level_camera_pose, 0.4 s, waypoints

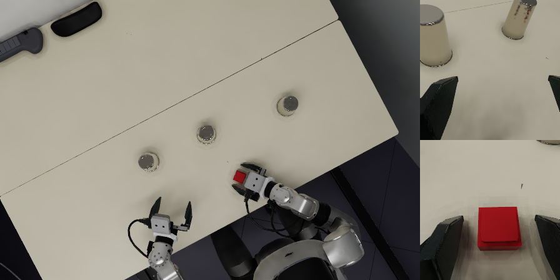R 85 1472 -37, -77 55 33, 40 1 92, 61. L -101 1388 -109, 21 42 88, 97 -22 -12, 82. Camera 1485, 0 100 5, 100 0 0
R521868241423555533540501592061 L475847223521542588597478488082

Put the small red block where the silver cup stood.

R521868241422553533539500592018
